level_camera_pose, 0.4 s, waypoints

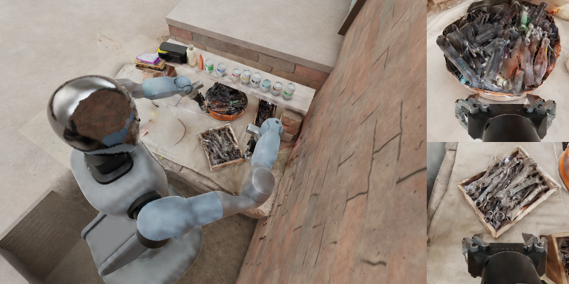R 179 1178 642, -28 95 13, 34 -2 94, 87. L -37 1248 1015, 45 88 17, 28 4 -96, 104. Camera 1273, 0 86 51, 100 0 0
R545794411472595513534498594087 L491812504545588517528504404104

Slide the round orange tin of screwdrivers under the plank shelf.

R545794411472595513534498594086 L495810504547587517528504404104
